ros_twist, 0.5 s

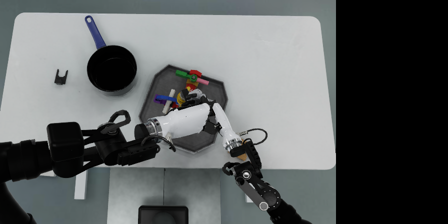R 415 -75 93, 31 95 6, 95 -31 -4, 14, tips -54 120 196, -56 172 188, -64 128 153, -84 130 144, -104 131 134. L 381 -62 261, 49 -8 -87, -17 -99 0, 17, tips 38 130 191, 45 178 196, 56 131 159, 76 135 150, 96 137 141. Camera 181 -6 993, 24 0 -97, 2 -100 0

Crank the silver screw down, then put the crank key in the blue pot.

right_twist: {linear: {x: 0.000, y: 0.000, z: 0.000}, angular: {x: 0.00, y: 0.00, z: 0.00}}
right_gripper: {position: 0.000}
right_thumb: {thumb_x: 0.000, thumb_y: 0.000, thumb_z: 0.000}
right_index: {index_x: 0.000, index_y: 0.000, index_z: 0.000}
right_middle: {middle_x: 0.000, middle_y: 0.000, middle_z: 0.000}
right_ring: {ring_x: 0.000, ring_y: 0.000, ring_z: 0.000}
right_little: {little_x: 0.000, little_y: 0.000, little_z: 0.000}
left_twist: {linear: {x: -0.005, y: 0.033, z: 0.000}, angular: {x: 0.00, y: 0.00, z: 0.00}}
left_gripper: {position: 0.000}
left_thumb: {thumb_x: 0.000, thumb_y: 0.000, thumb_z: 0.000}
left_index: {index_x: 0.000, index_y: 0.000, index_z: 0.000}
left_middle: {middle_x: 0.000, middle_y: 0.000, middle_z: 0.000}
left_ring: {ring_x: 0.000, ring_y: 0.000, ring_z: 0.000}
left_little: {little_x: 0.000, little_y: 0.000, little_z: 0.000}
